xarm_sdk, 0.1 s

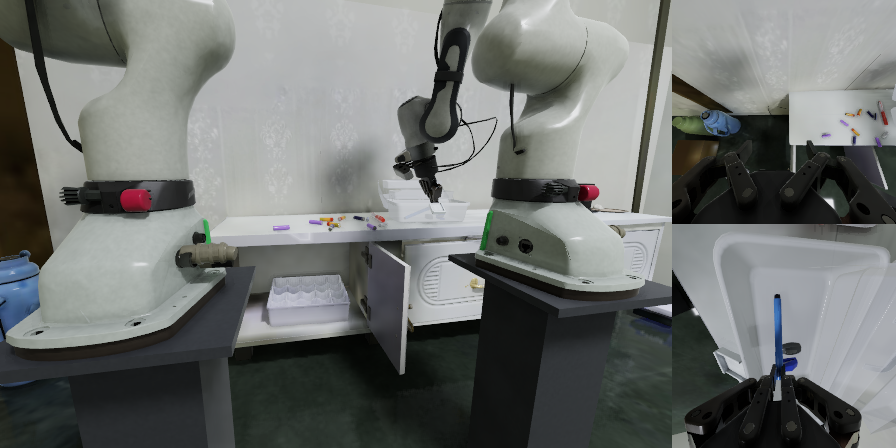R 458 -400 391, 14 -40 -90, 98 -7 18, 10. L 346 364 721, 48 1 -88, 1 -100 0, 88. Camera -405 121 498, 96 -19 -19, -19 -98 0
right.set_servo_cartesian([458.4, -399.8, 391.3, 168.6, 22.6, 81.8])
right.set_gripper_position(96)
left.set_servo_cartesian([345.9, 363.9, 720.5, -179.9, -28.7, 0.6])
left.set_gripper_position(849)

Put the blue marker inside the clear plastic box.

right.set_servo_cartesian([456.0, -397.6, 391.3, 168.7, 22.5, 81.9])
right.set_gripper_position(3)
left.set_gripper_position(850)
